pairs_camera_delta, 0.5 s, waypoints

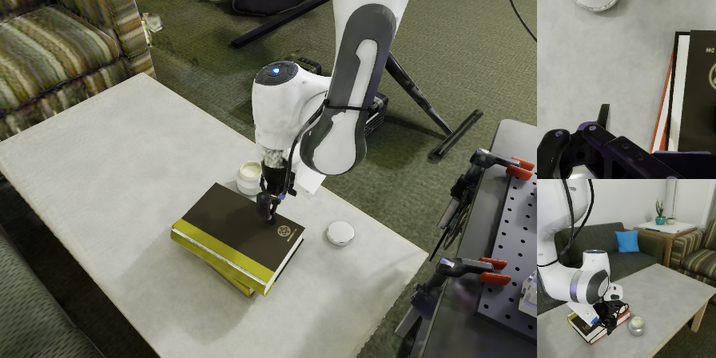R 30 66 856, 6 68 73, -54 63 -55, 89. Camera 771, 0 -67 -75

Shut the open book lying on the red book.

position x=-7 y=-5 z=-9 rotation rx=+0.4 ry=-1.7 rz=+0.5 grip=-1
